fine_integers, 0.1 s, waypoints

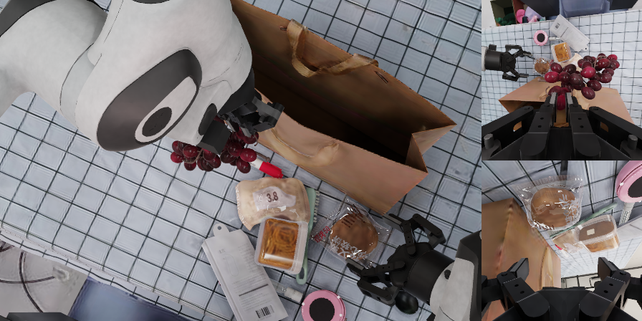R 416 -177 122, 18 76 -62, -95 29 8, 85. L 436 53 451, -5 -25 -97, 1 97 -25, 10. Camera 235 -37 1350, 17 8 -98, 41 -91 0
41589,-17674,12179,-13648,19297,7532,8495,43617,5312,45109,-307,-30734,3914,1031

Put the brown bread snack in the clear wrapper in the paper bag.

42575,-17338,9793,-12971,18870,8034,8496,50326,2740,45123,-2241,-31203,2743,33
